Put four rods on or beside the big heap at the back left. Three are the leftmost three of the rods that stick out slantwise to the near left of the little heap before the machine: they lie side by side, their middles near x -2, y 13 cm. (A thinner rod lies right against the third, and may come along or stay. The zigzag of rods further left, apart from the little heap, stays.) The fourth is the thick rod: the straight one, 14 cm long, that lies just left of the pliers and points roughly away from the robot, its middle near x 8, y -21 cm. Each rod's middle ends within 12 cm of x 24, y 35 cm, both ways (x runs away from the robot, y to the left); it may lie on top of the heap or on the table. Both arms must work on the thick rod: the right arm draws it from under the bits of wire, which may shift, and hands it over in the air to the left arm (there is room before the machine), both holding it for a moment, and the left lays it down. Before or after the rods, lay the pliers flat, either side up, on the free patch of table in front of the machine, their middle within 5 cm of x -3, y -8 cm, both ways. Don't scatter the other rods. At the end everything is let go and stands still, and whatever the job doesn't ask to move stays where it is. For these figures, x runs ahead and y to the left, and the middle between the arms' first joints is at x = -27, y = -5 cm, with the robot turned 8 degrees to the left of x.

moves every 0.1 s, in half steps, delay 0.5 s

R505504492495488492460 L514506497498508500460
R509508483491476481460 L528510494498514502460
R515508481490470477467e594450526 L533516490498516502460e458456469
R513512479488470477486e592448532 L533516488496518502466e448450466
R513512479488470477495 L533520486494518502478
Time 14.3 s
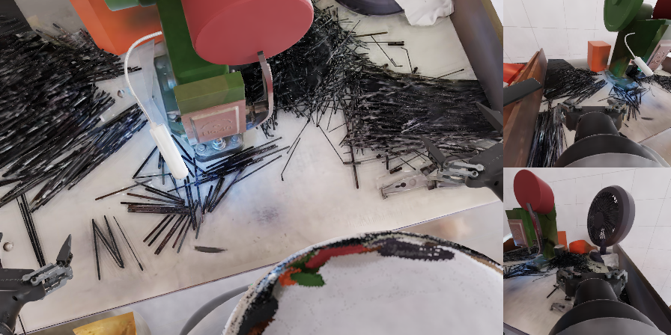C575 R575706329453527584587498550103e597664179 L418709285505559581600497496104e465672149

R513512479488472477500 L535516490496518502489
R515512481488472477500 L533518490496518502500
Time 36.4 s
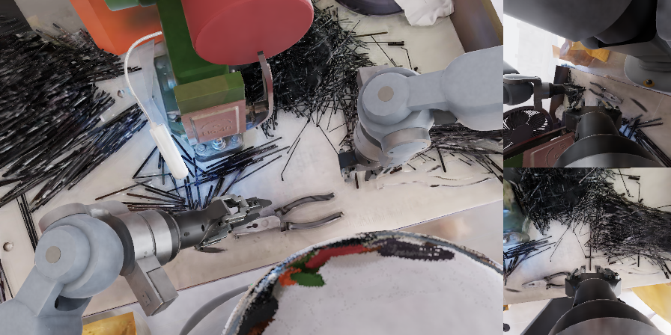C575 R545736309501600493599500512028e621614311 L505710292572562530449577463034e404677193

hold
hold
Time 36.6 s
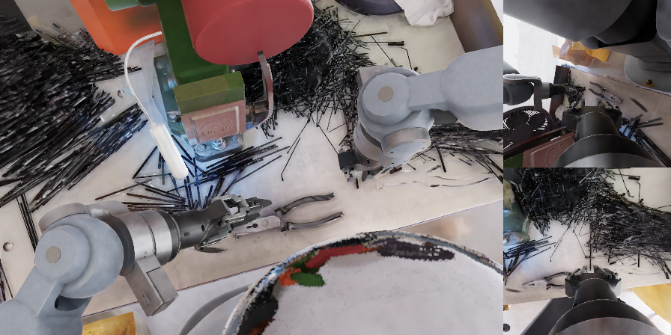C575 R545736309500600493599500512010e621614311 L505710292572562530449577463034e404677193

hold
R501488484492500499498
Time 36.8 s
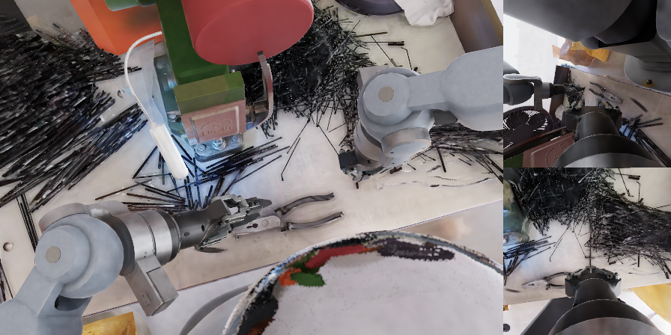C575 R545736309501600493599500512003e621614311 L505710292572562530449577463034e404677193

R504476468482500497498
R503472458482500497498
R503476454486500499498e515508487
R504480438488500499498e523522480
R505486426488500499498
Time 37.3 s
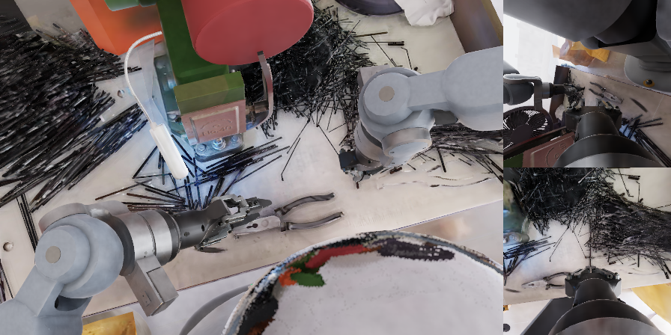C575 R545736308501600491599500512003e622614311 L505710292572562530449577463034e404677193

R502490442492500501498
R492474463495492510498
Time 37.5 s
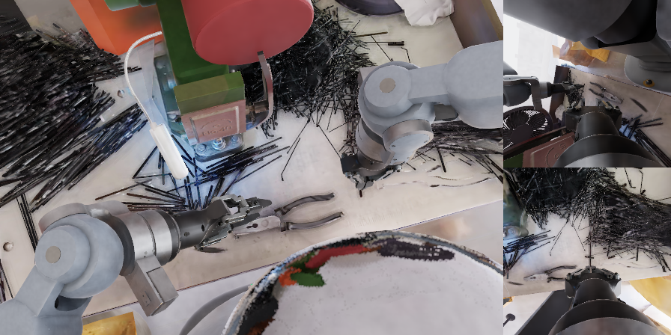C575 R546734305502599485599500512003e622614311 L505710292572562530449577463034e404677193

R484456475497482518498
R465452484498476524498
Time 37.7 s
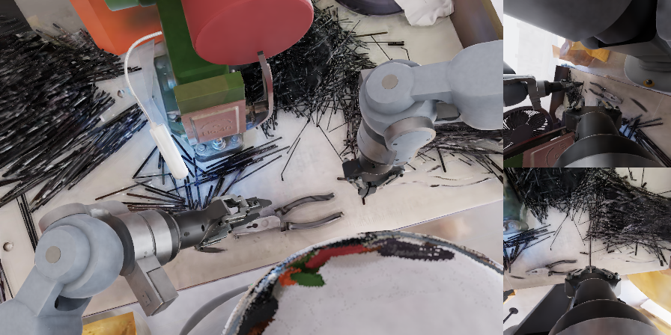C575 R546731299503598480599500512003e624615309 L505710292572562530449577463034e404677193

R455456489500474526498
R445468490500474528498
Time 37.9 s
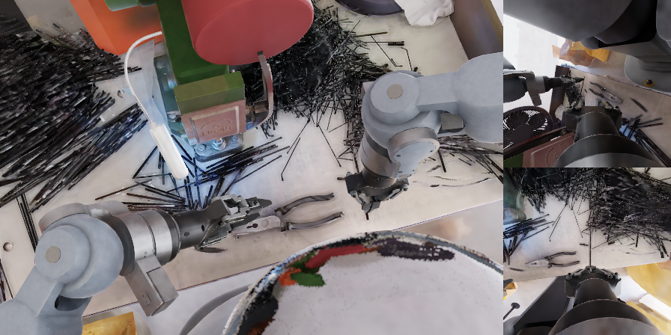C575 R547730293503597476599500512003e626617307 L505710292572562530449577463034e404677193

R437478486500474528498
R441486484500476524498
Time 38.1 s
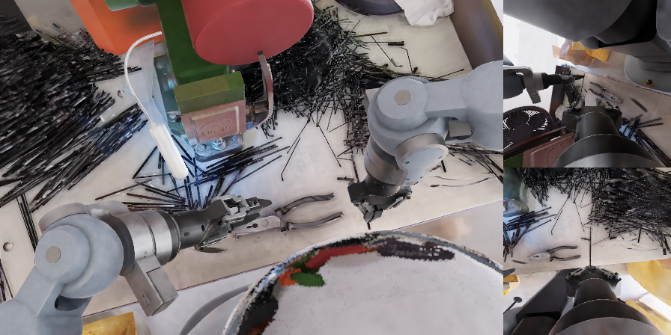C575 R547728290501597475599502514003e628618305 L505710292572562530449577463034e404677193

R451490483501480520498
R461492487499484516498
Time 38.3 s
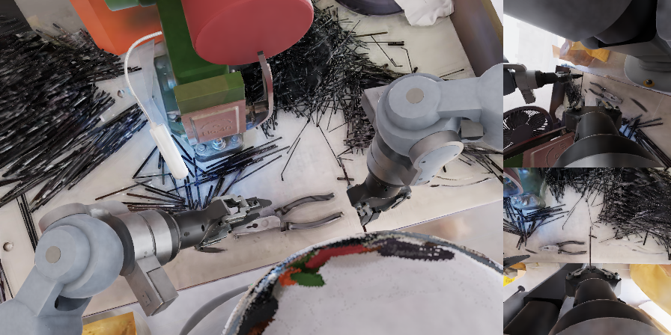C575 R544723288495596474597511523003e631616302 L505710292572562530449577463034e404677193

R477494490499490508498e485484517
R480496495500492506498e485480517
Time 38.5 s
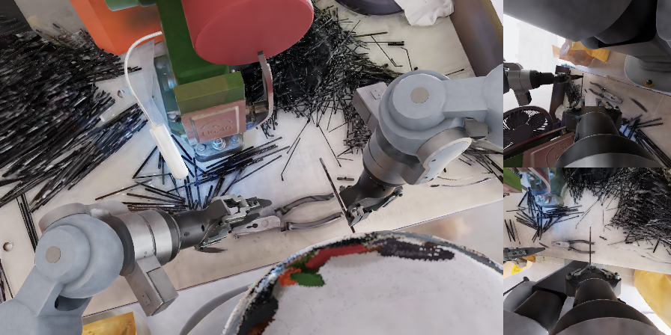C575 R536719286486595473591523534003e631616301 L505710292572562530449577463034e404677193

R480496497499492508498
R482496497499492508498
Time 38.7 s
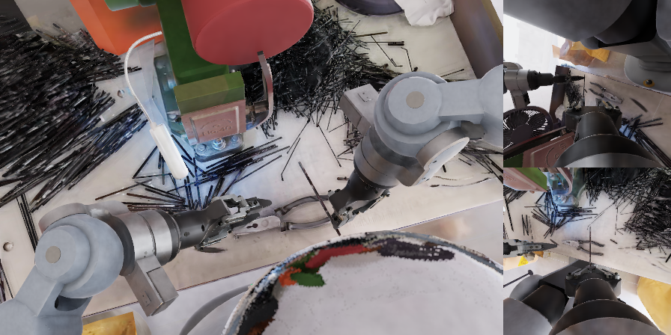C575 R532718285482594472587529540003e630616302 L505710292572562530449577463034e404677193

R484496497500494506498
R484496497500494506498e487480513
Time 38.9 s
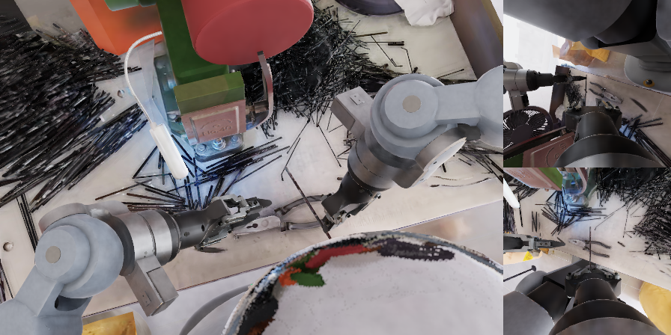C575 R527717284477593470582535546003e629616304 L505710292572562530449577463034e404677193

R484498495500494506498e485476513
R488498499502494506498
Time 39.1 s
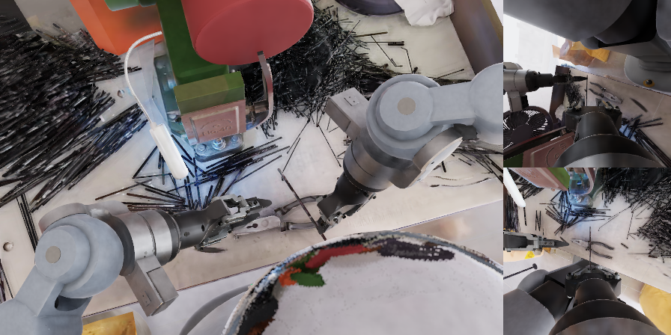C575 R526717283477592470580536548003e628615305 L505710292572562530449577463034e404677193

R488498499502496506498
R492498497e491488507
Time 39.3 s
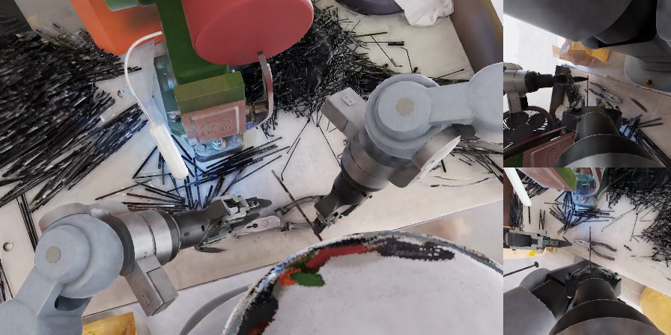C575 R524716283475592469578538550003e627615305 L505710292572562530449577463034e404677193

R496500498e491488507
hold
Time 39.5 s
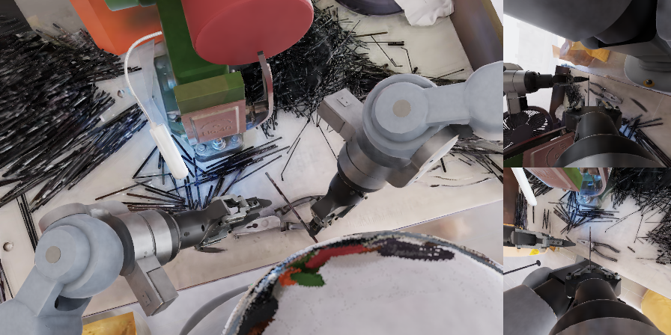C575 R522716282473591468575541552003e626613307 L505710292572562530449577463034e404677193

hold
hold
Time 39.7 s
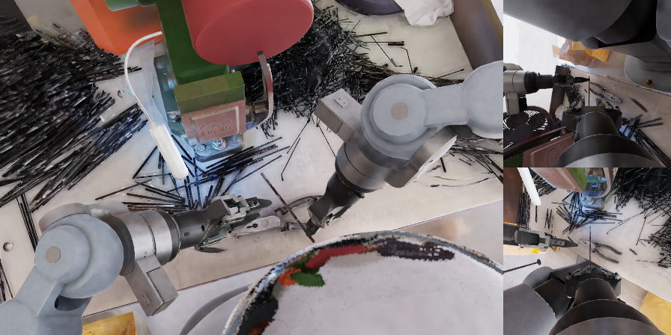C575 R520716282472590468573542554003e625612308 L505710292572562530449577463034e404677193

L514510505
L523520510
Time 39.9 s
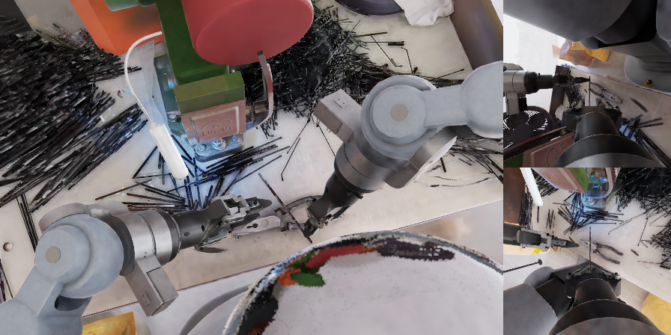C575 R520716282471590468572543554003e625612308 L505710292572562530449577463034e404677193

L525522512
L517520511500500502500
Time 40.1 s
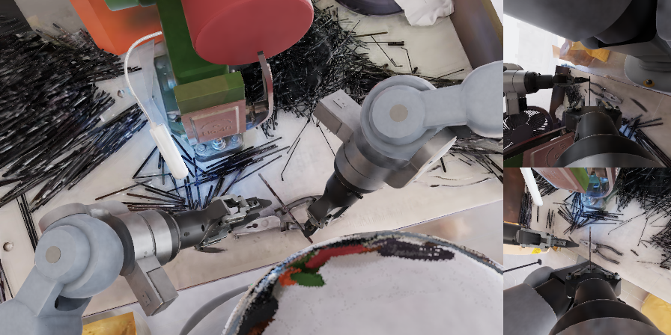C575 R520716282471590468572543554003e624611308 L505710292572562530449577463034e404677193

L513514509e501508518
L512510507e497502516
L508512505
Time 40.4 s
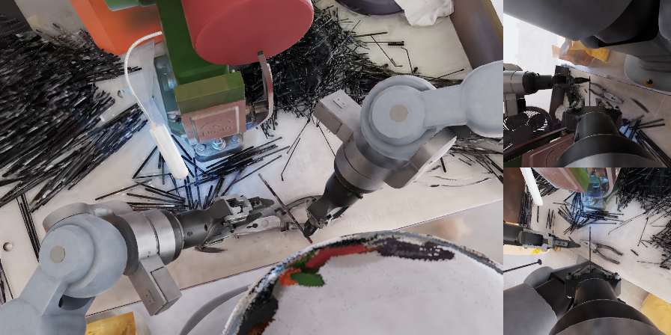C575 R520716282471590468572543554003e624611308 L506711293572562530448577463034e405679193

L508512505
L510508505
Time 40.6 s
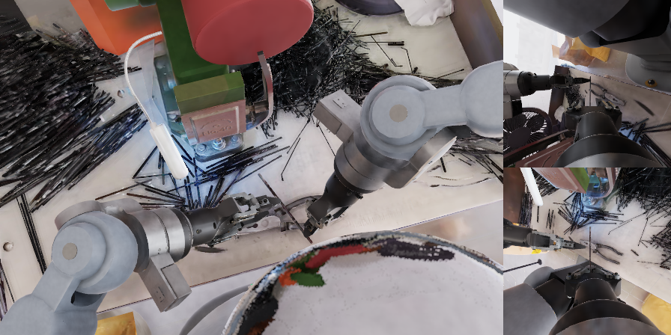C575 R520716282471590468572543554003e624611308 L509713294572562530448577463034e407681195

L510508507
L508508507
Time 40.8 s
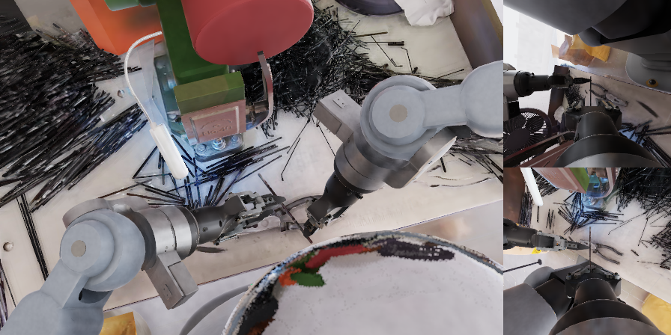C575 R520716282471590468572543554003e624611308 L510714294572563530448577463034e407682196

L504506504e495498510
L502504502e493496508
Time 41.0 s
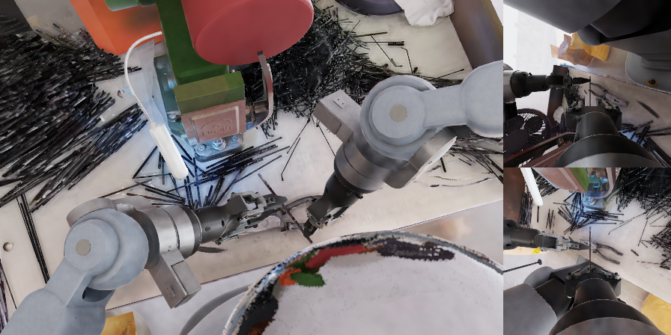C575 R520716282471590468572543554003e624611308 L511715294572563530448577464034e407682197

L498504500
hold
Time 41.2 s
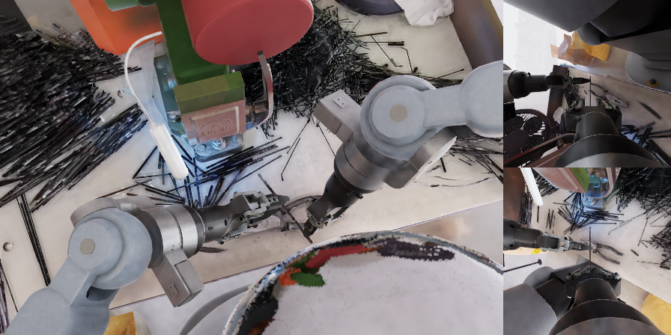C575 R520716282471590468572543554003e624611308 L512715295572563530448577464034e408683197

hold
hold
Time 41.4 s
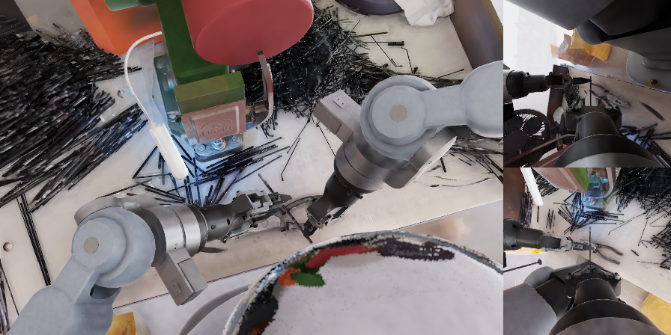C575 R520716282471590468572543554003e624611308 L513716295572563530448577463034e409684198

L498502500500500500465
L500500500500502500465
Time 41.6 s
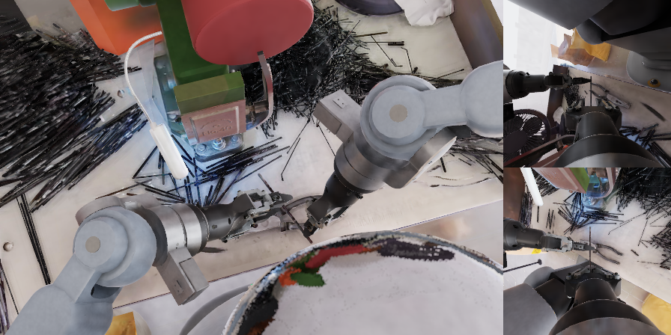C575 R520716282471590468572543554003e624611308 L513716295572563530448577464034e408683199

L500500500500502500477
hold
hold
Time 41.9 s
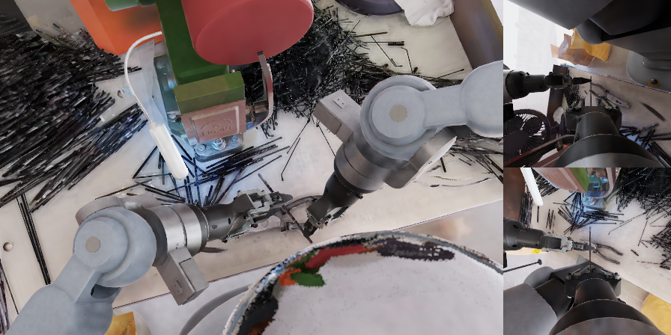C575 R520716282471590468572543554003e624611308 L513716295572563530448577464034e408683199

hold
hold
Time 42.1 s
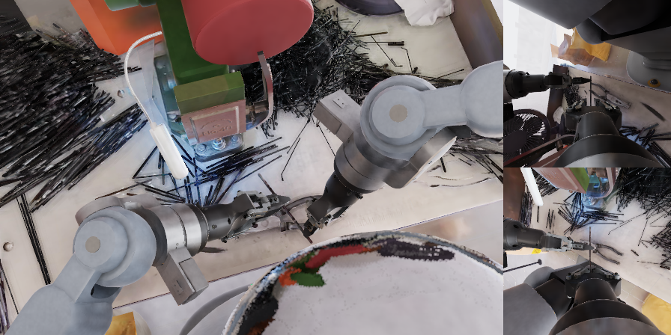C575 R520716282471590468572543554003e624611308 L513716295572563530448577464014e408683199

hold
hold
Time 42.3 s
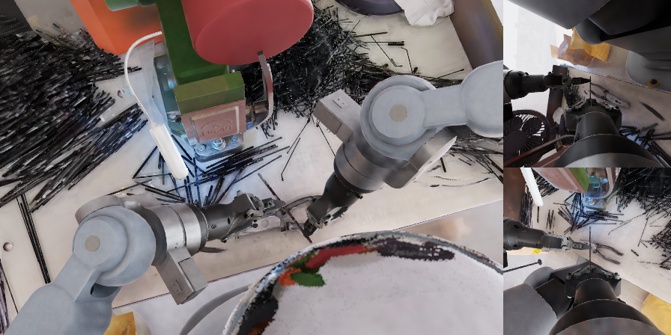C575 R520716282471590468572543554003e624611308 L513717295572563529448577464003e408683199

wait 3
R502498500500500498528
R502496500500500498528
R506482506500500500522
R513470513500500500507e511462485
R515476517502504500500e509460485 L471504490494490504498
R517488515502506498500 L441506480486480505498
R513496509500506498500 L441506476486482503498
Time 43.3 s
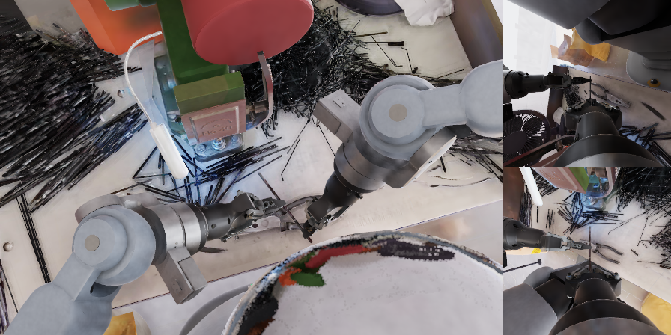C575 R520715282471590468573542554015e624611308 L513716295572563529448577464003e408683199

R513498509500506498500 L443506476488482503498
R517498509502508498500e507478486 L435508476486478505498
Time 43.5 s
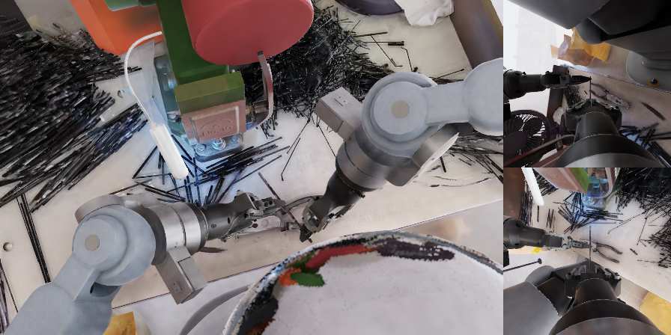C575 R521713282472590467573542554029e625609307 L513716295572563529448577464003e408683199

R515498509502508498500e505472488 L441506476486482505498
R515498509502506496500 L443504476486482503498
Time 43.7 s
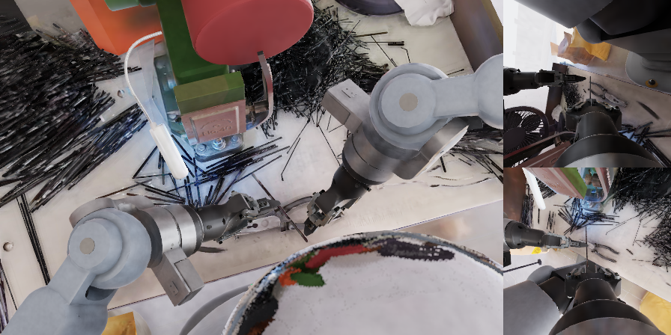C575 R522711284471591469573542554029e626605306 L509717295570564531449575459003e406681197

R515498511500508498500 L435506476484480503498
R515498509500508498500 L443506478486482505498
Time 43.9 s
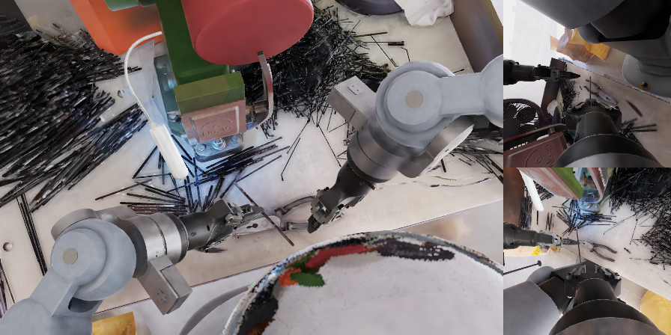C575 R524711285471591469575541552029e627604304 L503717293567567533451573452003e403676192

R517500509502508498500e507480486 L441506484486480505498
R517498511502508498500e505476486 L435506486484478505498
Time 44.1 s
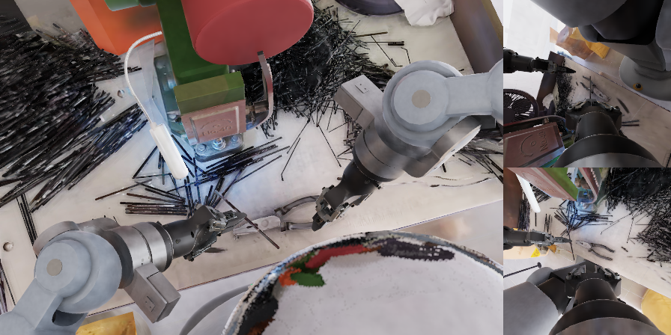C575 R526711286471591470576541550029e628603303 L496718290563570534454569444003e400670188

R515498509502506498500 L445508490488482505498
R513498509502506498500 L446506496486482503498
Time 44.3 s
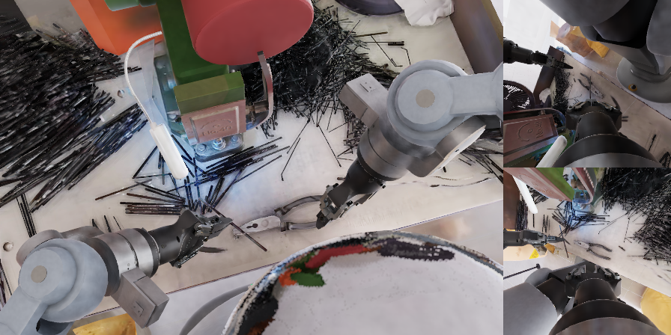C575 R527711286472591471577539549029e629601302 L491718289561571535457567439003e398666185

R517500509502508496500e507488484 L436506502482478503498
R513498509500506498500e501480490 L443508506488482505498
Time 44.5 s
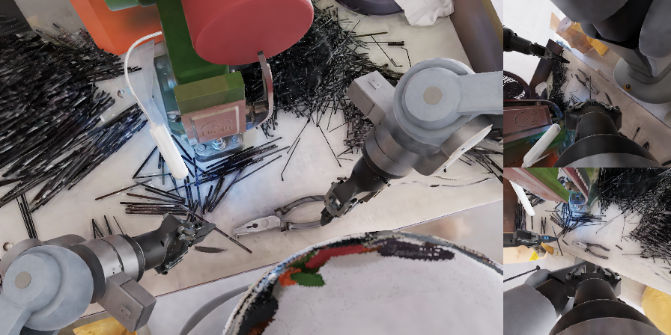C575 R529711287471592472580539547029e631601299 L484719287557575535462561431003e395659182

R513498509500506498500 L445508512488482505498
R519500513502508496500 L437506516482478505498
